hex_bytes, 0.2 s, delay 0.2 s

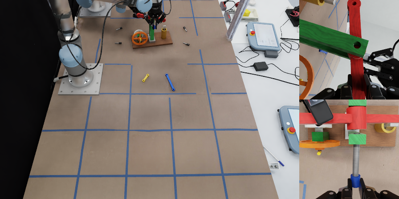R 29 817 1018, 0 100 -4, 99 1 17, 15. L -37 809 1116, 58 13 -81, 33 -94 8, 20. Camera 1018, 0 86 51, 100 0 0

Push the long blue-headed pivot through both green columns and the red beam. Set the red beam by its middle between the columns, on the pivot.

8178007FE800800800FEE8057F87FE7F27E780AFFF
